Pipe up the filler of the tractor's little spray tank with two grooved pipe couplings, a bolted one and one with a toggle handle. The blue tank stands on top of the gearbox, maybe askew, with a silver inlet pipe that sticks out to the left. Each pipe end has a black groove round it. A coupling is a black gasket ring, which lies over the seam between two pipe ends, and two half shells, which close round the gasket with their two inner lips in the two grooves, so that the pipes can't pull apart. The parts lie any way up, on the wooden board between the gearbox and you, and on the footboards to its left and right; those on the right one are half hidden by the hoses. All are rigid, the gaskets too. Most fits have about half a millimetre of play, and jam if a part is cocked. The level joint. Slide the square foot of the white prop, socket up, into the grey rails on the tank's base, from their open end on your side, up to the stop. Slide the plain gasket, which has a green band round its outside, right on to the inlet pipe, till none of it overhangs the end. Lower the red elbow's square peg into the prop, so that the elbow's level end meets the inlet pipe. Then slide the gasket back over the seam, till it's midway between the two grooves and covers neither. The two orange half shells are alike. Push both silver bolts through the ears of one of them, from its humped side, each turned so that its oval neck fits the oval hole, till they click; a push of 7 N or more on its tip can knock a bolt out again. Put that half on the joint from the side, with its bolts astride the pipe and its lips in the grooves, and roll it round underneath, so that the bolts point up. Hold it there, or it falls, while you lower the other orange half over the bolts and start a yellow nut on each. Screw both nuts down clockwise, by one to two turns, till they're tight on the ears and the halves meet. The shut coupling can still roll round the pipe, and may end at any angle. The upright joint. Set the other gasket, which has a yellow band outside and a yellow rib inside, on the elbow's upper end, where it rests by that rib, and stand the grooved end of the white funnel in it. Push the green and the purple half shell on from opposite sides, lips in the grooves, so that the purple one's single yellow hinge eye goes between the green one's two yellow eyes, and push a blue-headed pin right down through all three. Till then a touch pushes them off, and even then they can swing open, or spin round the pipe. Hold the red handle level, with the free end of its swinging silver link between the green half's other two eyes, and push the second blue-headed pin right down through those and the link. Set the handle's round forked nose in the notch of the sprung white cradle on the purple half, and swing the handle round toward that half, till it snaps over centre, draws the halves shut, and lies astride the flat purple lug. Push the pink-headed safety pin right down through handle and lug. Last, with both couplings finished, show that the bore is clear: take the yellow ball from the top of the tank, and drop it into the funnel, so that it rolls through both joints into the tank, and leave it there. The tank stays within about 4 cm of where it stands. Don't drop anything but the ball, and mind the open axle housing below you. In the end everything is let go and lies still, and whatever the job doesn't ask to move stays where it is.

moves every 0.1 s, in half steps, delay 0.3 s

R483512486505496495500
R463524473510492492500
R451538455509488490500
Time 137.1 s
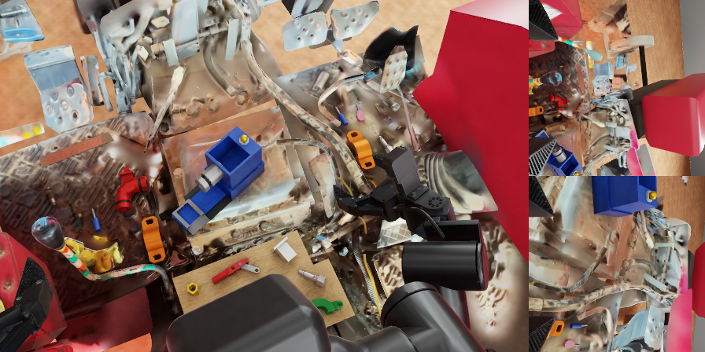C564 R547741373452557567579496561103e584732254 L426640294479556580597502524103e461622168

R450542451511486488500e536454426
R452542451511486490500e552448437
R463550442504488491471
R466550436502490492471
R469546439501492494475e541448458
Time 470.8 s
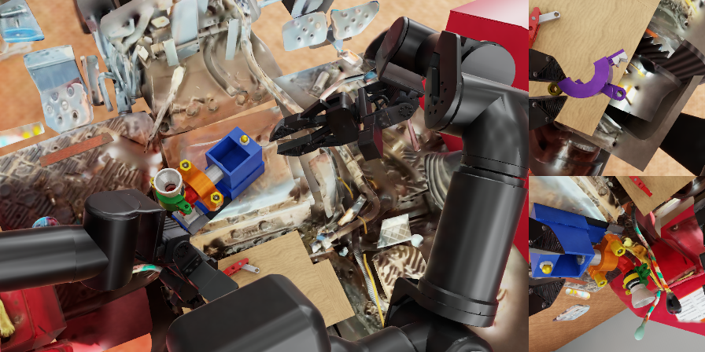C564 R508720377412546490453420539028e575634340 L480745303525594476434498425016e401641280

R496484493510498502500 L505460530494498490490
R498482489512498501500 L505460532496496491490
R499480485518496500500 L506448534492494490490
R496470483522494501500e533462465 L507438547493492488490e508488502
R497476489516496504500e526478476 L505460530496494493490e508488502
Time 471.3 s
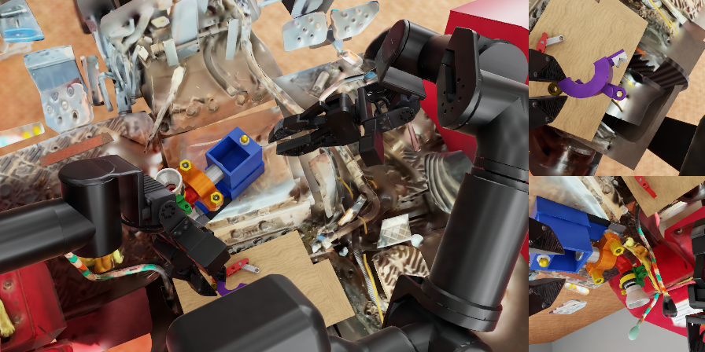C564 R508718375412547492453417529028e578629336 L482733310533589469433499425016e400641279

R495476488516496504500 L501460531497492495490
R495478486520494501500 L504448534494488492490
R496474483522494501500 L505438547494484490490
R497480489514496501500 L503458532495490495490
R497480487515496499500 L502460533495486495490
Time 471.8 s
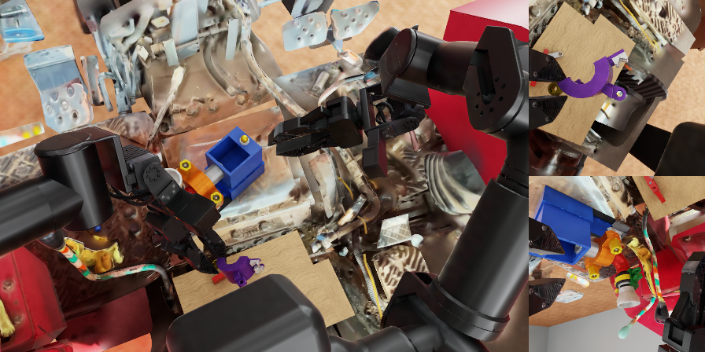C564 R507713372412548497452413511028e583622330 L483720318543584467440499420016e401640279

R499478487523494499500 L505450540494480492490
R498474483523492499500e534482463 L503442548494478492490
R496470483527492500500e539484460 L502444550492474492490e509478496
R494466482533490502500 L502446552492468492490e508476494
R496474485520494501500 L497466536497478497490
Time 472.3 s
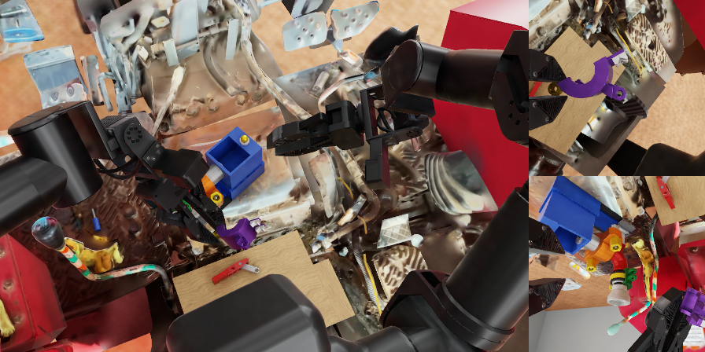C564 R507708369413549500451413493028e588616322 L484707328553579469453497412016e402638279

R497476487520494501500 L498470534495478495490
R498474483531490499500 L500466543492468492490
R497468479535488500500 L496470550492462492490
R496466481535488500500 L497476547492464492490
R496468483535488500500 L496488542492464492490
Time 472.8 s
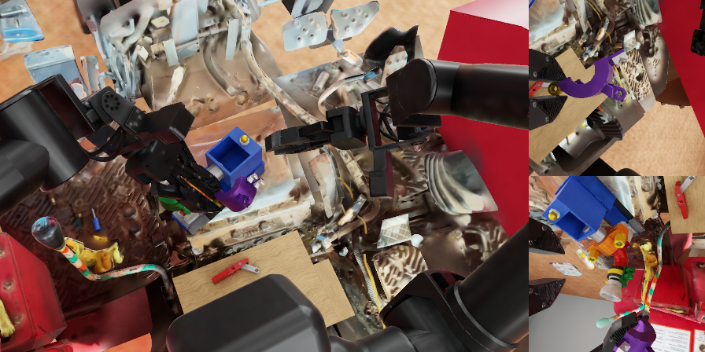C564 R506702365412548506453418468028e595612312 L484698339565573478477492403016e403635278

R496468481535488500500e534500455 L494496540492464492490
R496470481535488500500e535502457 L495504530493470494490e496494491
R496468485534488502500 L495510521493476496490e498496493
R496470485535488500500 L496508509496488499490
R497472485535490500500
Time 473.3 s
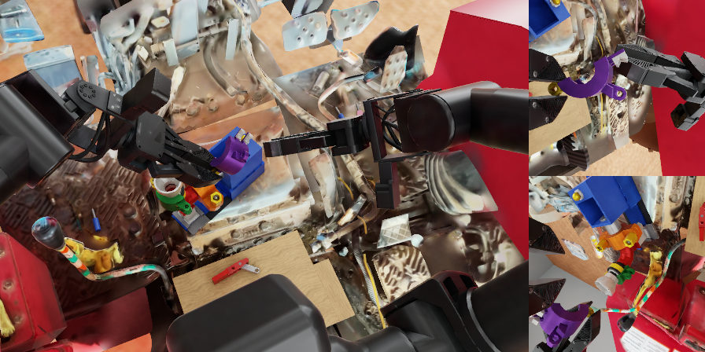C564 R505694361412546511458434438028e601610302 L484696349575566496508485401016e401634276

R497474485535488500500
R497476485535488500500
R495476486533488502500
R495476486533488502500
R497478489535490500500
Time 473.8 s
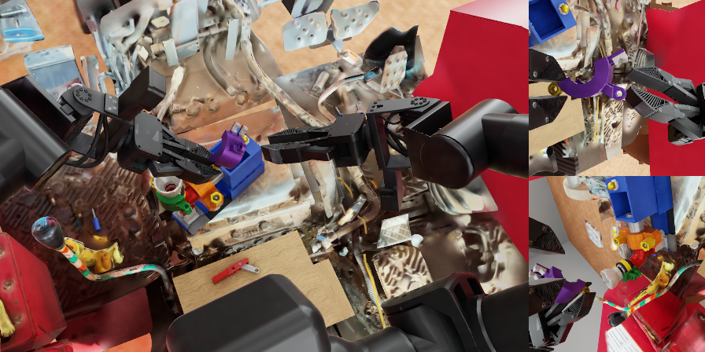C564 R504687357410542515466458416028e607610293 L483697351575566499513484402016e401634275

R497480487535490500500
R495482488533490502500
R496484491528492503500
R498490493518494500500
R497492495518494500500
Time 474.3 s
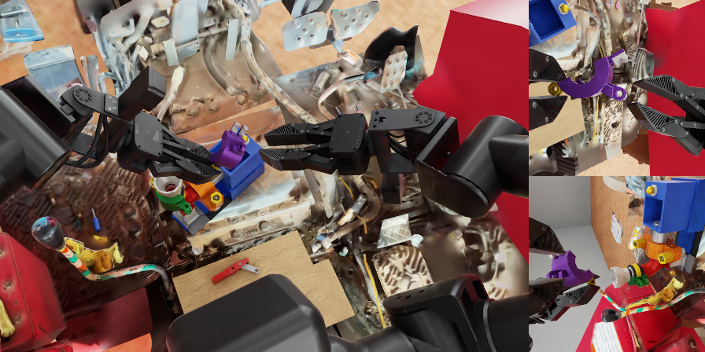C564 R503682354409536518476487404028e610612288 L483697351575566499513483402016e401634275

R495490495525494500500e515516497
R498492493522494501500
R497490495520494503500
R497492497520494501500
R499496498510498500500
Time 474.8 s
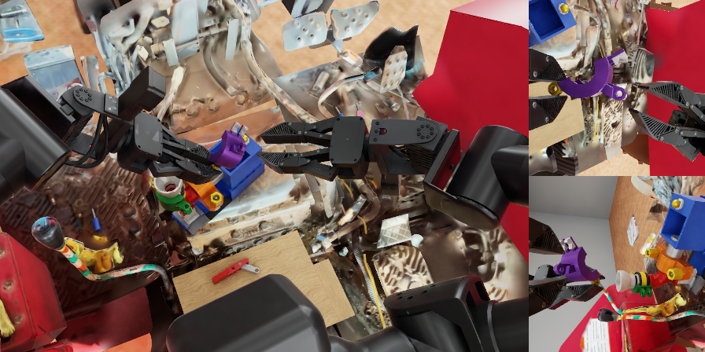C564 R502679353407532519482508402028e613615287 L483697351575566499513483402016e401634275

hold
hold
hold
hold
R489504502
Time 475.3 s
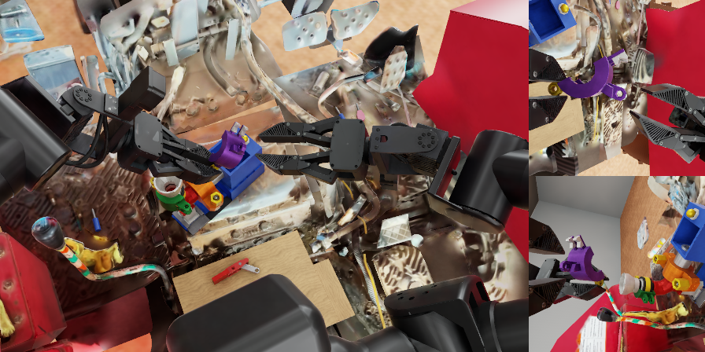C564 R501679352407530520484516402028e615617288 L483697351575566499513483402016e401634275

R478506505500502500500
R473510502
R475510500
R482508500
R485506503
R488506505
R488506505
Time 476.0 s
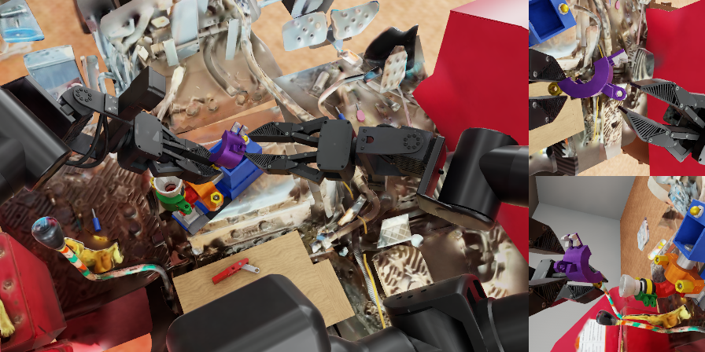C564 R496680353407530521483516403028e614618292 L483697351575566499513483402016e401634275

R489504503
R493504504
R493504504
R493504504
R495502503500500500472
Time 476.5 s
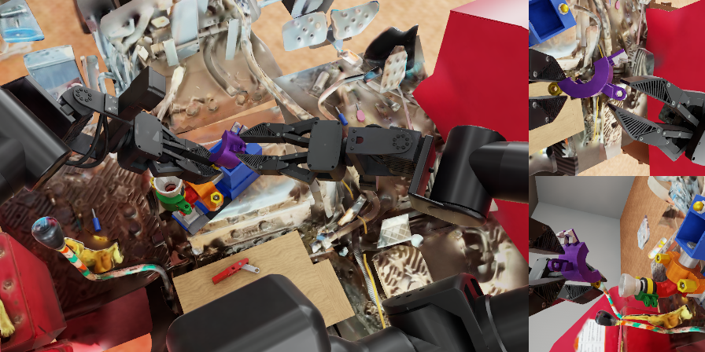C564 R493681353407530520484516403028e614619296 L483697351575566499513483402016e401634275

R499502504500500500472
R501502504500500498481
R500502500500500498485
R500502500500500500485
R502502500500500500485
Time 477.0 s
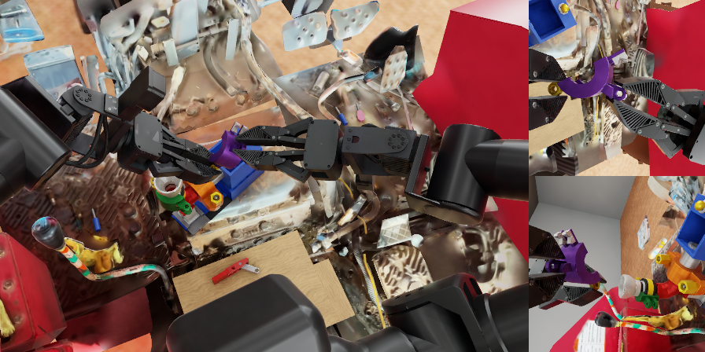C564 R492681354407530521483516403016e614620297 L483697351575566499513483402016e401634275

hold
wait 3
L500500500500500500514
L500500500500500500513
L500500502500500500511
R498496500 L498500501500500500505
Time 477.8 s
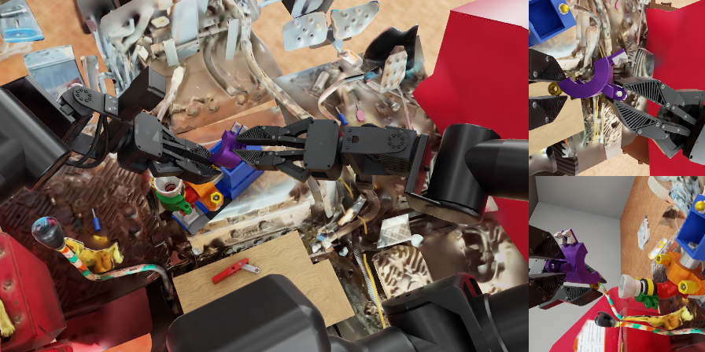C564 R492681354407530521483516403016e613620297 L483697351575566499513483402016e401634275

R498496500
R498496500
hold
hold
hold
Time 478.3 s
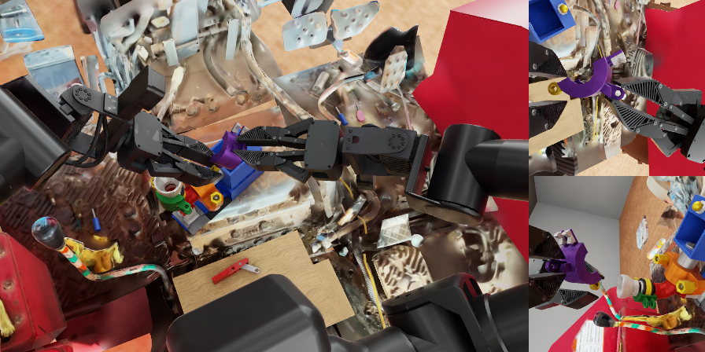C564 R492681354407530521483516403016e613620297 L483696351575566499513484402028e401634275

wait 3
L492494500
L484486500
L473476502
L465470502
L458476504506500510500
L453484505514502520500
L444496501517504525500
L433508496514504526500
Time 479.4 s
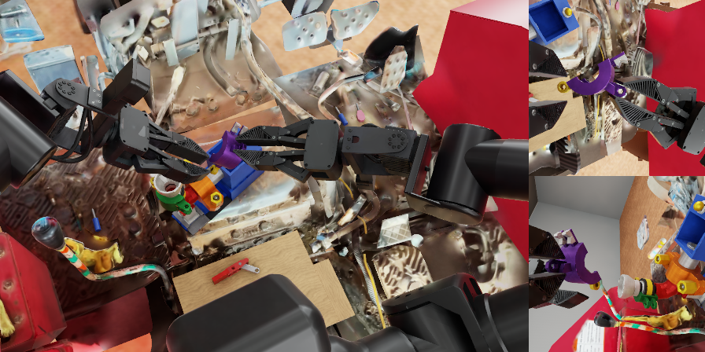C564 R492681354407530521483516403016e613619297 L476692351573568499513485402028e399632272

L445510497510502519500
R501500504494502501490 L447510497510502517500
R502502509487504503490 L435518497512504519500
R503504513487504503490 L429518497511504521500e494484474
R503506515483506504490 L431520496509504521500e497482477
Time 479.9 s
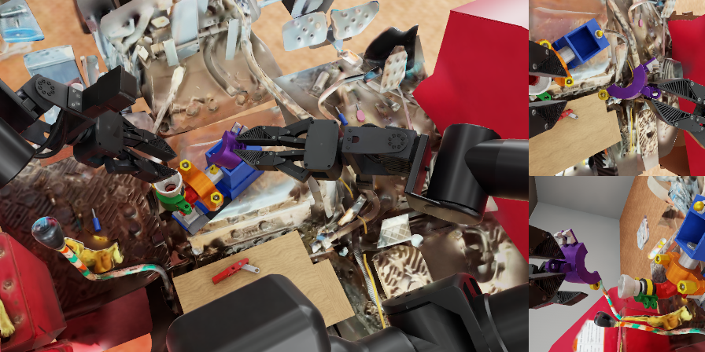C564 R492681354407530521483514402016e613620298 L462694351558581506511499401028e398627267

R502506517478508507490 L429518497509504523500
R503508515476508506490 L431518498509504521500
R503508515474506506490 L431518498509506523500
R502506517474506506490 L429518495509506523500
R502506517478508505490 L437516495509506521500
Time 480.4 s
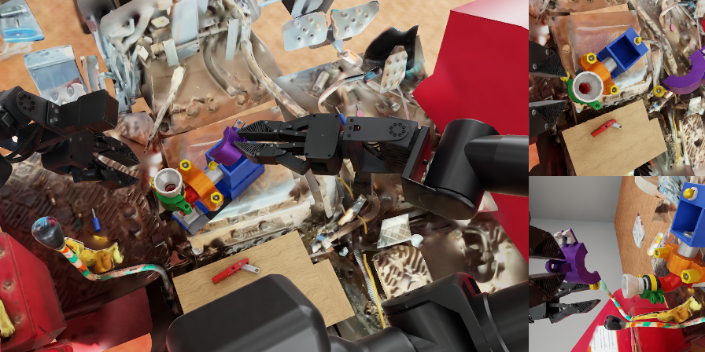C564 R493682358407529521477495403016e613620299 L443699351542590512505510401028e396625261

R500508516474508506490 L443514497508504518500
R498508516467508508490 L447512497505504520500
R498508518465510508490 L469506499503502511500e506488493
R496508517463508508490 L494500499
R494508515463508508490
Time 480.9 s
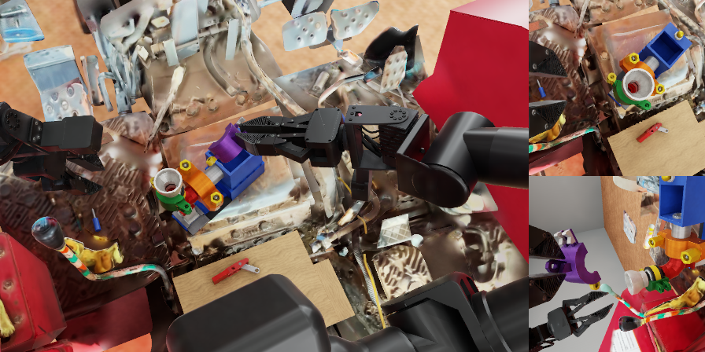C564 R493683362406528520471469409016e613622302 L427704350524596516497518402028e395625257

R494508517465508508490
R493508513465508508490
R492510515464508506490
R491510512464506506490
R490508514464506506490
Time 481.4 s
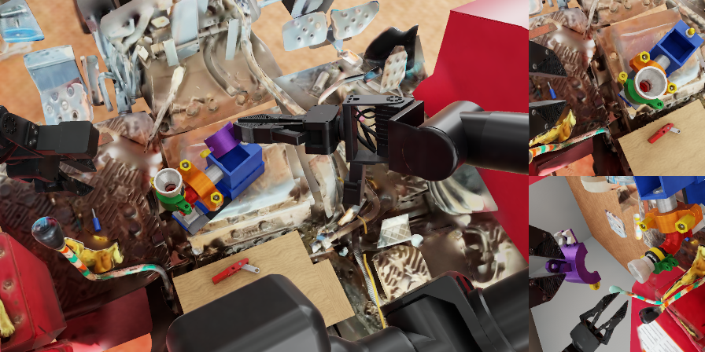C564 R492684366406527519468439427016e611623307 L426704350523596517497518402028e395623256

R488510514462506505490
R488510514464506504490e487510528
R488510514464506504490e485510527
R488510514462506505490
R487512513462506503490
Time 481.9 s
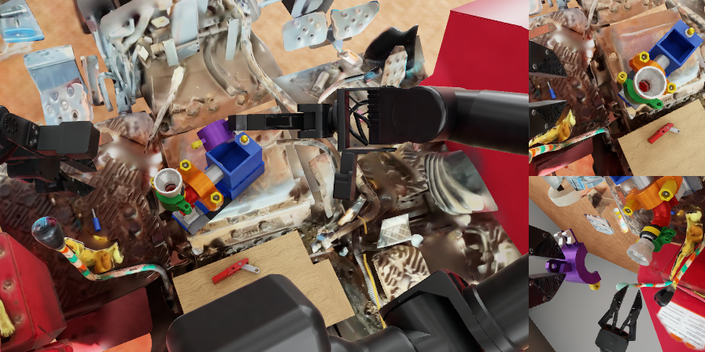C564 R489686369405528515468417454016e607624313 L426704350523596517497518402028e395623256

R487512511463506501490
R487514511463504499490
R487516511461504499490
R487518511461504499490
R485518511461504499490e474516533
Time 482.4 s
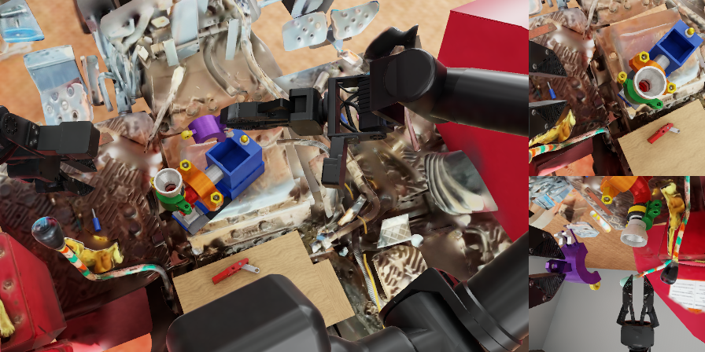C564 R485687372405529510470406488016e601625320 L426704350523596517497518402028e395623256

R485520511462504497490e474518533
R486518507462502497490
R486520505462502495490
R488524507463502493490
R486528505463502493490
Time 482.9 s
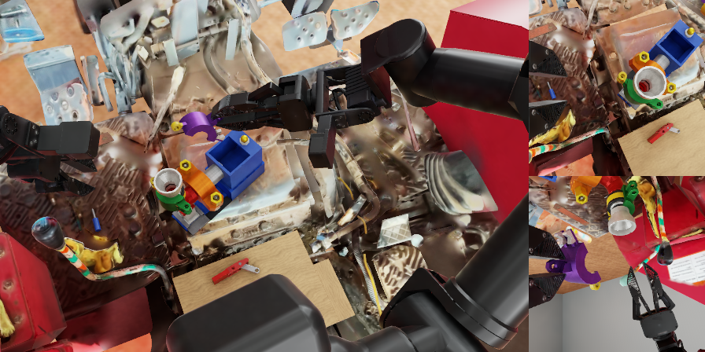C564 R481689374405532503469408523016e593627328 L426704350523596517497518402028e395623256

R487530503463504493490
R488532499463502491490
R490534500463502491490e478524523
R490538498464502489490e483526521
R489538493464502489490
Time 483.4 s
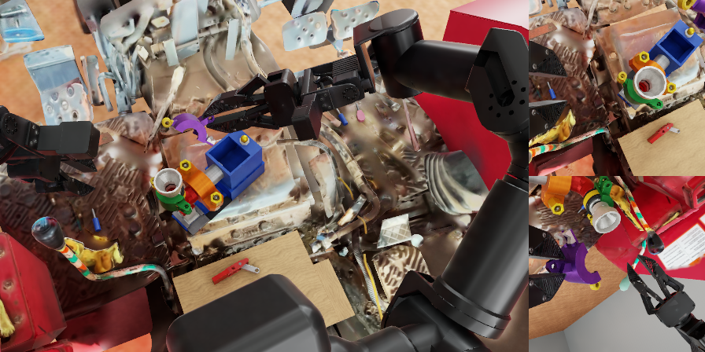C564 R477694375407537493465423554016e584630334 L426704350523596517497518402028e395623256

R488540491464502489490
R490544489464502487490
R491550487464502485490
R489552485464502485490
R491558479464502485490
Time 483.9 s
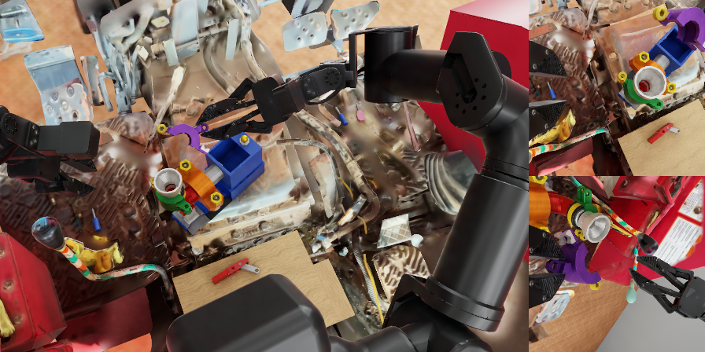C564 R474703374411542482461449577016e578634339 L426704350523596517497518402028e395623256

R494560476465502483490
R495556476471502485490e491524510
R495548476476502488490e496524509
R495536480482502491490
R498530483485500492490
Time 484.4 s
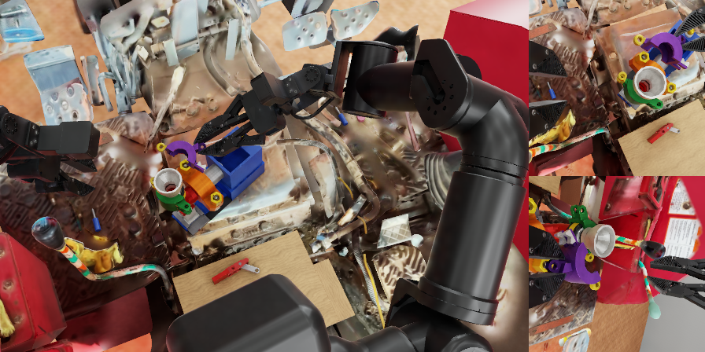C564 R472717370417548471458480589016e572639342 L426704350523596517497518402028e395623256

R497524485489500495490
R498520489491500496490
R500516492493500496490
R499514494495500497490
R499514494
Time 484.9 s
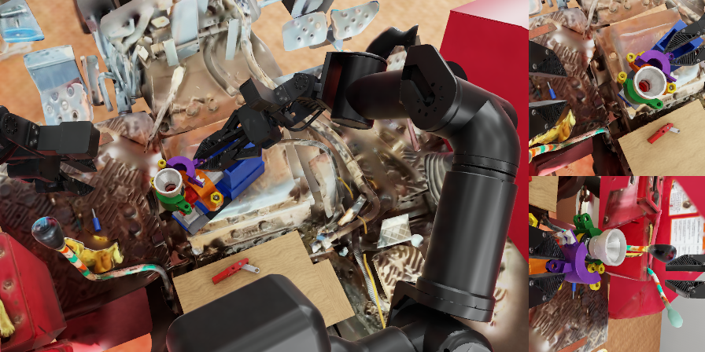C564 R471724366419549466459494591016e571642344 L426704350523596517497518402028e395623256

R499512494497500497490
R499512494495500497490
R499508494
R501506496
hold
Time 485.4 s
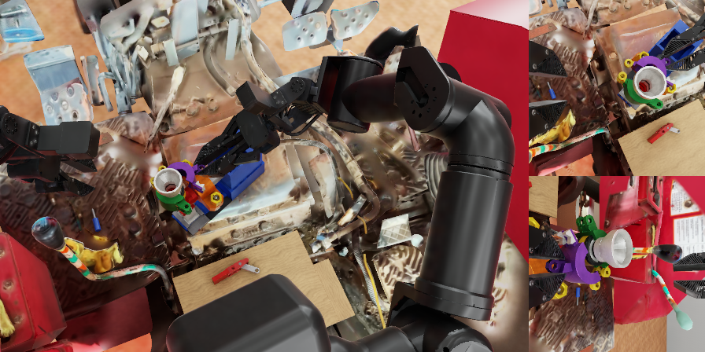C564 R471726365421550465459499591016e569643344 L426704350523596517497518402028e395623256

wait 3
R499500496500502502490
R498502493
R498504489
R497502489500502500490
R495502488
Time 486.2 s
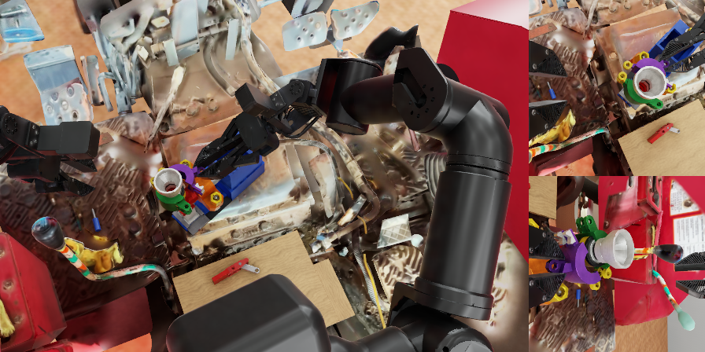C564 R471727364420549465460500592016e569643344 L426704350523596517497518402028e395623256

R497500489
R497500489
R497500489
R496500491
R496500491
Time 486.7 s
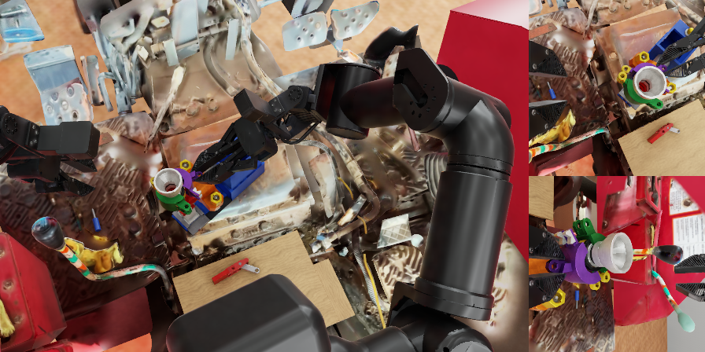C564 R470728362420549466461500592016e569643344 L426704350523596517497518402028e395623256

R496500491
R496500491
R498502493
R498502493
R498500493
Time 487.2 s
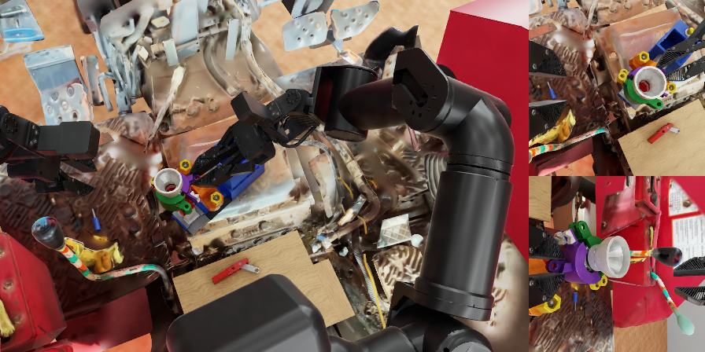C564 R468728360420549466461500592016e569642344 L426704350523596517497518402028e395623256

R496500491
R498500493
R498500493
R499500496
hold
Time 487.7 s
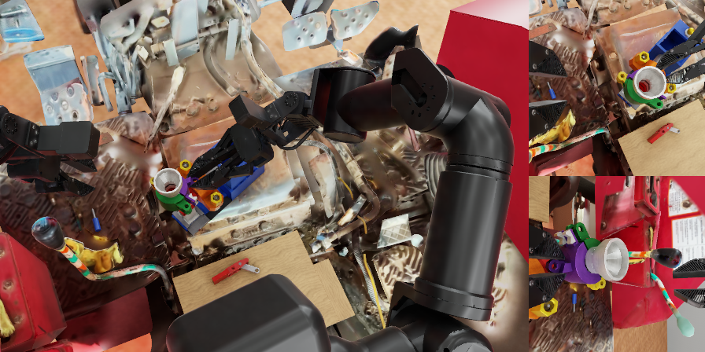C564 R468728359420549466461500592016e569642344 L426704350523596517497518402028e395623256

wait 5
R499500498500500500514
R498500500500500500509
R500500500500500500507
hold
hold
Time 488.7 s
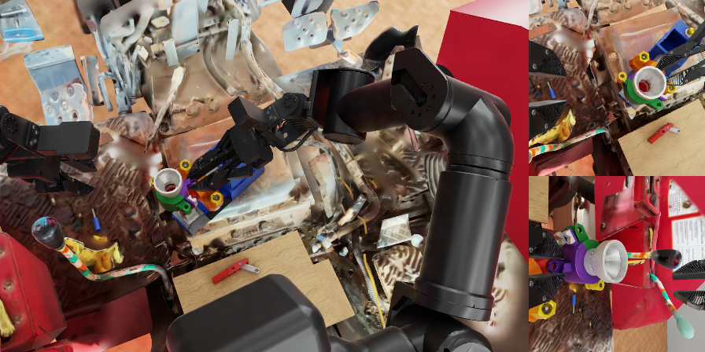C564 R467728358420549466461500592023e569641344 L426704350523596517497518402028e395623256

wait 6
R509494504
R518488509
R530482513
R536480515
R551478520497508497500
R560478525494516492500
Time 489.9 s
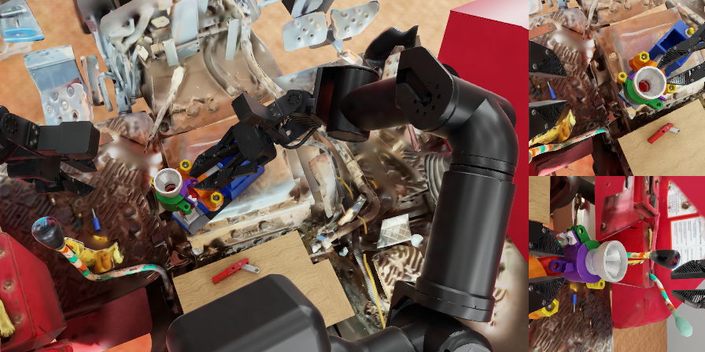C564 R471725360420549466460500592024e572640343 L426704350523596517497518402028e395623256

R548480522493514494500
R545488527495516495500e546490480
R555502536492520492500e548496481
R560502543492522492500
R535500527495512495500
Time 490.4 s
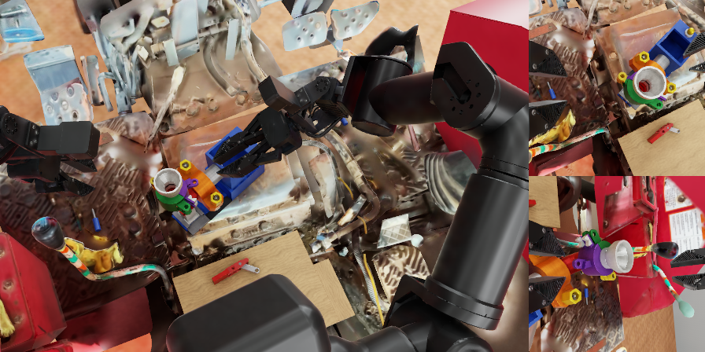C564 R483722366419552472471506595024e581636339 L426704350523596517497518402028e395623256

R533508526495512495496
R544516539494518490500
R556522551492522490500
R533510533497512495500e520508493
R533516533498512493495e520512495
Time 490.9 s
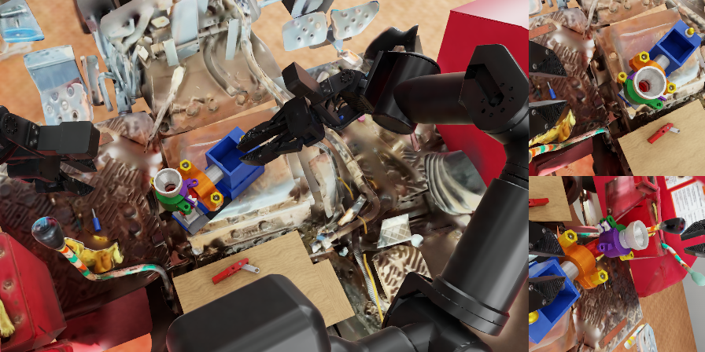C564 R495724375419556481486514598021e588635336 L426704350523596517497518402028e395623256

R539520542496518493495
R549526551494522490500
R533518533496514493500
R531518532497514495500
R541526543496518493500
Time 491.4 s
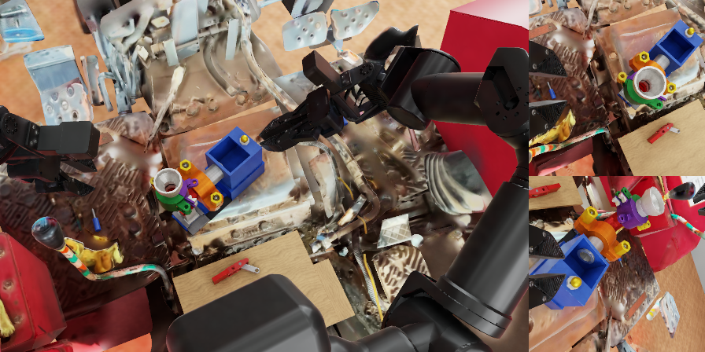C564 R505729385421561490502518598016e591637334 L426704350523596517497518402028e395623256

R552534550494522490500
R533522533498514493500
R532522530498514493500e510512500
R542528541498520491500e510516500
R548532549498522491500
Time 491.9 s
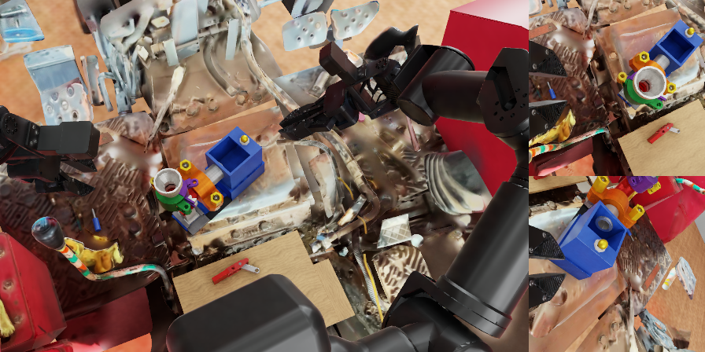C564 R514734394424565499517521596016e592638335 L426704350523596517497518402028e395623256

R530520530497514495500
R532524530498514493500
R539530542498518491500
R546536548498522491500
R530526530498514493500
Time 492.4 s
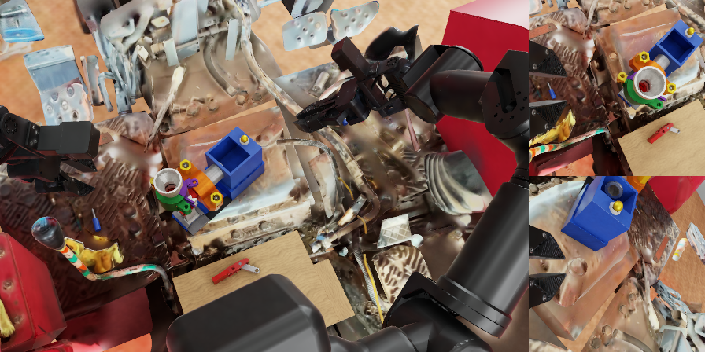C564 R523740403429569509533522592016e593641335 L426704350523596517497518402028e395623256

R528526527498514493500
R536530540499518494500e501522506
R545540544498522491500e500528508
R530528528499514494500
R526528529499514494500
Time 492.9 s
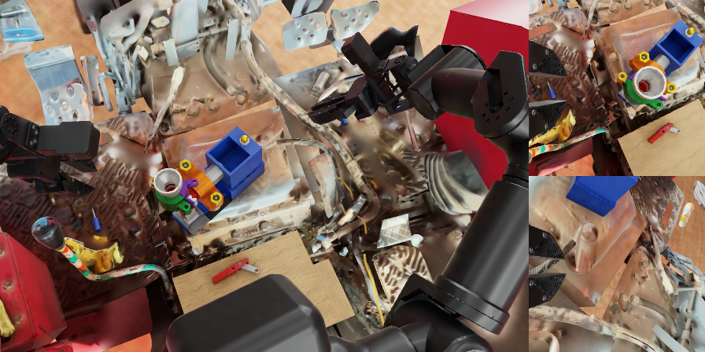C564 R533748413436574519548520585016e591644337 L426704350523596517497518402028e395623256

R534536539499520494500
R541544543500522492500
R527530525499514494500
R524532526499514494500
R530542538501520494500
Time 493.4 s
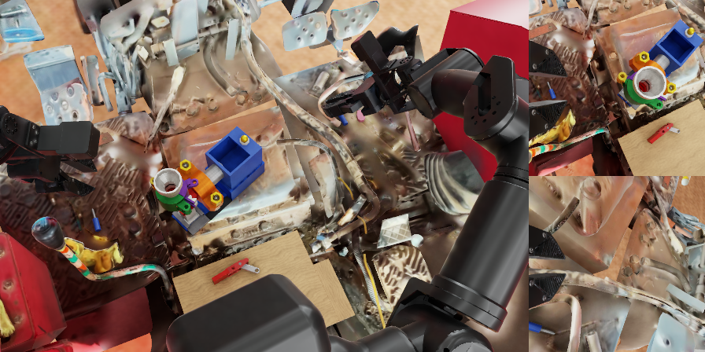C564 R542756423444578529564517575016e589650339 L426704350523596517497518402028e395623256

R536554540502522492500
R522538520499514494500
R518538521499514494500
R519542531503518495500
R521548526501516494500
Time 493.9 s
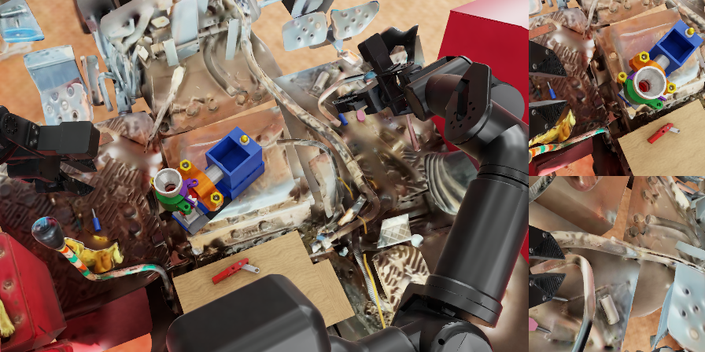C564 R549765430453580537575513565016e586657342 L426704350523596517497518402028e395623256

R516542518501514496500
R509526513501508496500
R504524507500506498500
R503520511500508498500
R504522507500506498500
